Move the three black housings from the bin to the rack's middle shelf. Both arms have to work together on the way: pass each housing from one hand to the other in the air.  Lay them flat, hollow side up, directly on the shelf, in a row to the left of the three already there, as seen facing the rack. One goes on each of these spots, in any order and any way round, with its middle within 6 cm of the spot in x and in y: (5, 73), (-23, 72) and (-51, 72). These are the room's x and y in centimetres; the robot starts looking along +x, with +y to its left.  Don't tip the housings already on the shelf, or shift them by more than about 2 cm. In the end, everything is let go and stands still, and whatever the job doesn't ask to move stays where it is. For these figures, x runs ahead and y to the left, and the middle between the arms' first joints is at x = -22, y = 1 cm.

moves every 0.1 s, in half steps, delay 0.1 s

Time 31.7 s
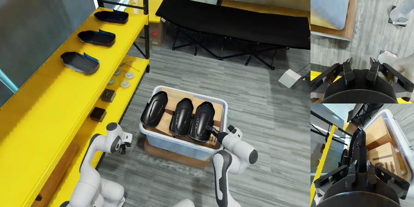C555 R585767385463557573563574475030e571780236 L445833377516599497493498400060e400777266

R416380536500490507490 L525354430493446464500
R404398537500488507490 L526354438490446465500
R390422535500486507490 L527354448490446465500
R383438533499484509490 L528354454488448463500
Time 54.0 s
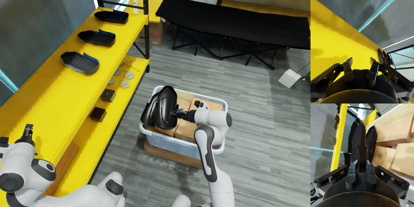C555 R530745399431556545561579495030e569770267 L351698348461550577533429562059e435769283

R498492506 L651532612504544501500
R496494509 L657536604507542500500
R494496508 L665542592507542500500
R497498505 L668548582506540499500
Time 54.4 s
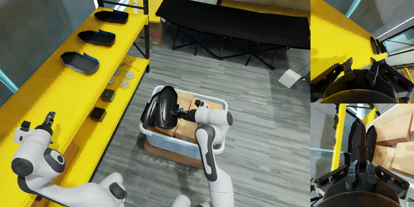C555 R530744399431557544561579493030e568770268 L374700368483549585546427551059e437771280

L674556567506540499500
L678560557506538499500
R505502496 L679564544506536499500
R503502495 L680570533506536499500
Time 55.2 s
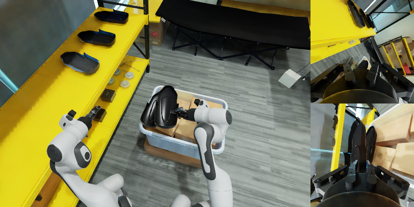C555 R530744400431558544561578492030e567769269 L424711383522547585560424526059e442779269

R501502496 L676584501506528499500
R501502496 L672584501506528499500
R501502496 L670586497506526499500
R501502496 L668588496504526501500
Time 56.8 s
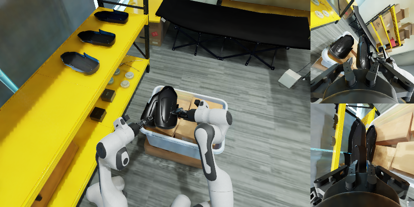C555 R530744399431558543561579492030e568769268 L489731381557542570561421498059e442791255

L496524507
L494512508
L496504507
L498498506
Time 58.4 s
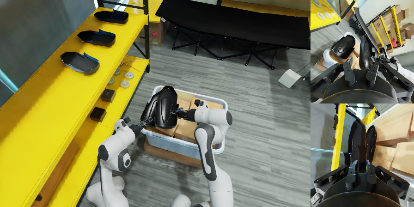C555 R530744399431558543561579492030e568769268 L488734382555543572562422498059e443794253

hold
hold
hold
hold
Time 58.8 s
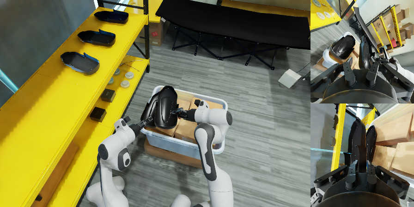C555 R530744399431558543561579492030e568769268 L488734382556543571562422498059e443793254

L514512512501500503500
L530524527503502502500
L545534544
L551540557
L538536551
L530534546
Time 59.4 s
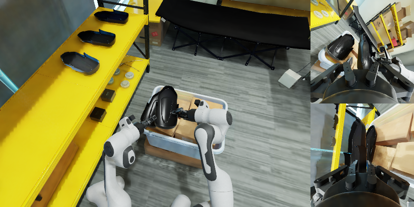C555 R530744399431558543561579493030e568769268 L495737387556543571563423497059e444792255

L522528539
L521524533
L521524530
L515520524
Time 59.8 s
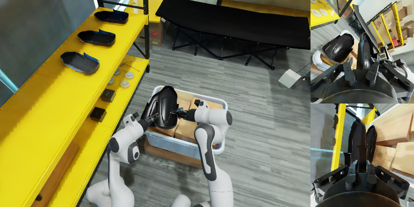C555 R530744399431558543561579493030e568769268 L499741392556543571563423497059e446791258

L513518520
L510518518
L511516519
L511518519
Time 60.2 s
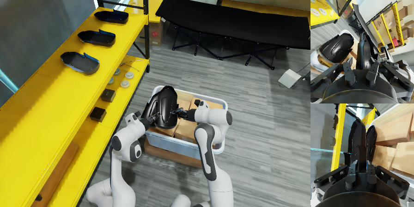C555 R530744399431558543561579493030e568769268 L501742394556543571563423497059e447790259

L512518522
L510518518
L507514514
L503512509
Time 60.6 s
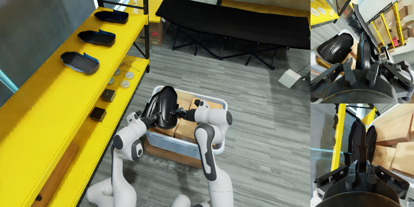C555 R530744399431558543561579493030e568769268 L502743396556543571563423497059e447789260

L502510508506500499460
L501508506506500499460
L501510506504500501460
L499512504503500499460
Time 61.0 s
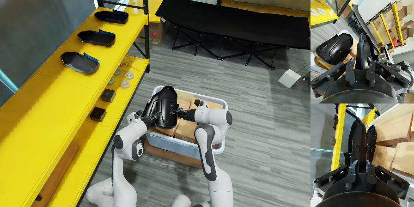C555 R530744399431557544561579492030e568769268 L502743397556543571563423496036e447789260

R497502498 L504506501503500499472
R495502497 L504506498502500501473
R493502496 L502504497502500501473
R493502496 L501504496502500501473
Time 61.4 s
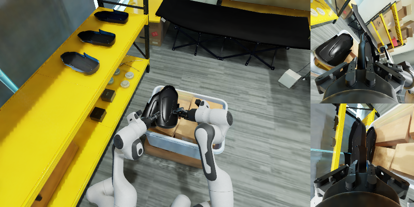C555 R531744400431557545561579492030e568769268 L502744398556542571563423496028e447789260

R493502496 L501504496
R493500496 L501504496
R493500496 L501504496
R493500496 L502502497
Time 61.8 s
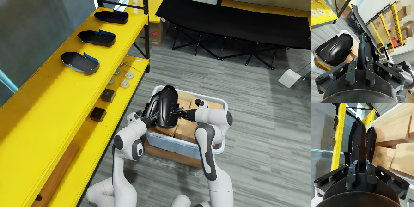C555 R531744400431557544561579492030e568769268 L502744398556542571563423496028e447790260

R493498496 L502502497
R495498497 L502502497
R495498497 L502500497
R495498497
R495498497
R495498497
R495498497
R495498497
R495498497500498500526
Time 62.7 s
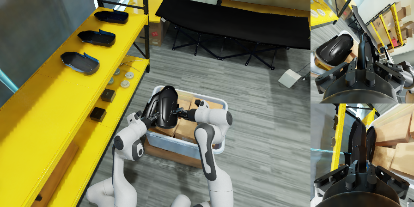C555 R530744399431558544561579492030e568769268 L502745398556541572563423496028e448790259

R495498497500498500526
R495498497500498500526
R498498499500498500519
R509498504501502503508 L498494499
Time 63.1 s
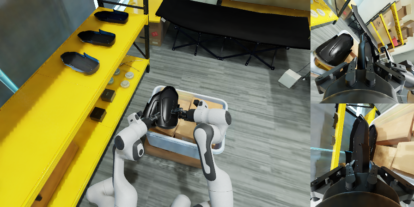C555 R528744398431558543562578493052e568769268 L503745398556542572564423495028e448790259

R516500505 L496492499
R516498505 L496492499
R513498506 L496492499
R509496504 L497494498
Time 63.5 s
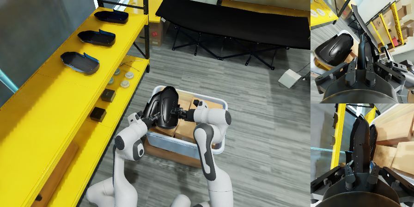C555 R529744399431558543562578493056e568769269 L503745398556542572564423495028e448790259

R503496502 L497494498
L498496499
hold
hold
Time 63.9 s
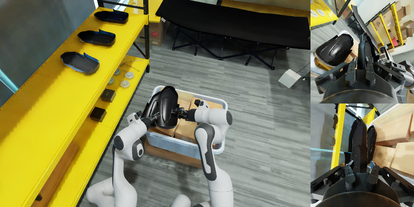C555 R530744399431558543561579493056e568769269 L502745398556542572564423495028e447790259

hold
R517484489
R534470477
R556454463 L482488502498496499490
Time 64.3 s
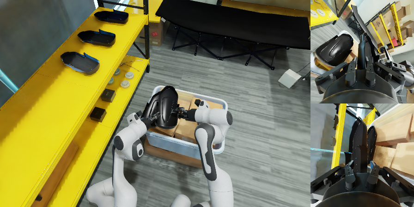C555 R531743399431557544561579493056e568769269 L502745397556541572564423495028e447790259

R571444451 L461476505498492499490
R545474468497506498500 L424456510497484501490
R514506490496512495500 L396440515496478502490
R473548516494516494500 L369426521497470505490
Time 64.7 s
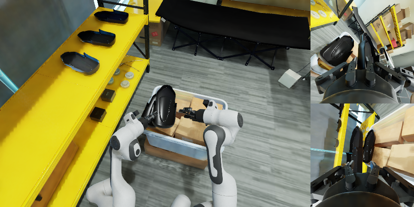C555 R539736394431556546560580493056e569770268 L496741397555541573563422497028e447790259

R446574534494518491500 L355416527497466505490
R437592545495520489500 L349414529497464505490
R438600547494522487500 L348414531496464507490
R443602546496522488500 L347416528496464507490
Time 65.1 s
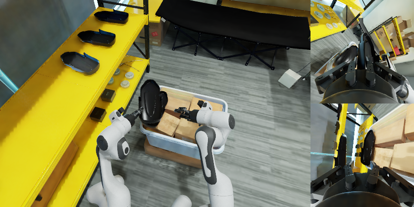C555 R533741398434556550560580490056e567769265 L478732398546541579563422505028e447788261

R447598544496524488500 L344416526496462507490
R449596545496524488500 L343420521496462507490
R450596546496524488500 L339422516494460506490
R453592546496522488500 L337428507494460506490
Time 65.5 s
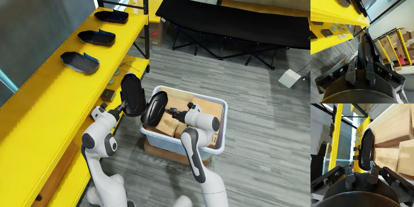C555 R523753405439558555560578484056e564768262 L454721400531543585562423515028e447783267

R457588546496522488500 L334434501494460506490
R477566535496518488500 L331444491496458507490
R495544523498514489500 L329452480496456507490
R510526514498510489500 L329462469496456507490
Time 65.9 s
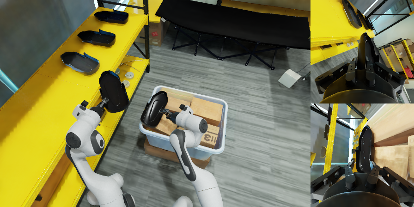C555 R513764411445559559560577479056e561767262 L426711400513544589559425529028e445778274

R516516508498508492500 L331468458495456504490
R516514508498508492500 L334476446495456504490
R512514508498506492500 L336482440495454504490
R506512506497506493500 L340488430494454506490
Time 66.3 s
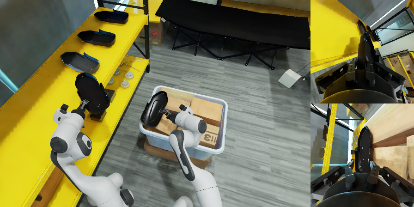C555 R514765411447560560560576477056e560767262 L401708393495545589553426541028e445776277

R501510506499504494500 L342494424494456506490
R499508504 L345498415496456507490
R499506504 L347500409496458507490
R502502504 L353502400494458508490
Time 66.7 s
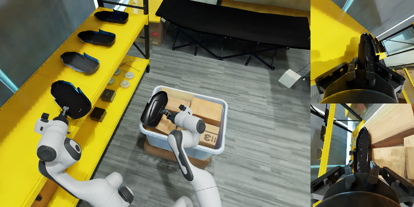C555 R515766412450562560562575476056e559767262 L377709381478546586544426551028e445775278

L356506395493458510490
L359506390493460510490
L362506385493460510490
L367506381493462510490
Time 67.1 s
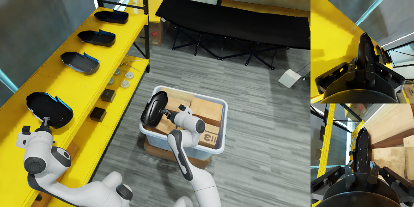C555 R515767412450562561562574475056e559766262 L356710366462547579533427560028e446775279

L370504381493462510490
L380504385495464511490
L386504389495466511490
L400512401492468512490
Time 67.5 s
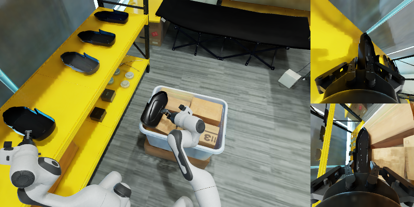C555 R515767412450562561562574475056e559766262 L339713348449548572524428565028e445775280

L409518409492472512490
L424530423493474510490
L435538435493478510490
L452544449493482510490
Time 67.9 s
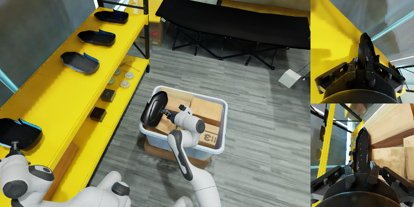C555 R515767412450562561562574475056e559766262 L326717336441548565517428568028e445774281

L467548459493486510490
L484542470494490508490
L498536477494492508490
L507522478496494509490
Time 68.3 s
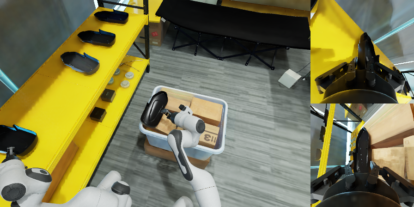C555 R515766412450562561562574475056e559766262 L320724332438549562513429569028e446775281

L510510481495494511490
L510504481495494511490
L508502481494494508490
L507502483494494508490
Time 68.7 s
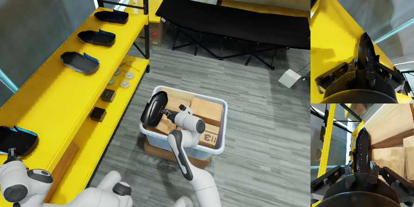C555 R515766412450562561562574475056e559766262 L320726332438548562513429569028e448776280

L505502484494494508490
L506502487494494508490
L507500493498496506490
L507498497
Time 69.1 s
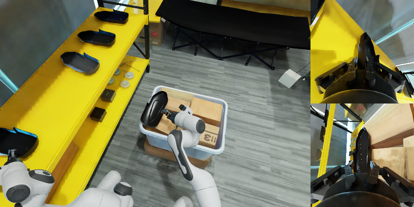C555 R515766412450562561562574475056e559766262 L320726330436548560514430570028e449776280

hold
hold
L494500501
L494500501
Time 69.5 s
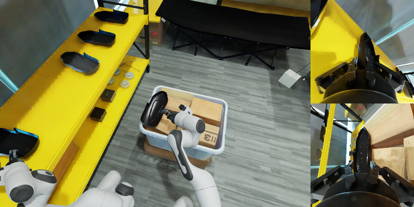C555 R515766412450562561562574475056e559766262 L321726329434547559514431571028e451777280

L494500501
L496500502
L496500502
L496500502
L496500502
L496500502
L496500502
L496500502
L496500502
L496500502
L496500502
L496498502
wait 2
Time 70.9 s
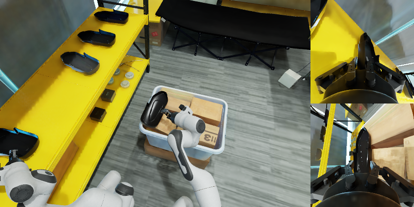C555 R515766412450562561562575476056e559766262 L321726329434547559514431571028e451777280

hold
hold
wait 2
R494526508 L501498498498500499520
R491552518 L501498498498500499520
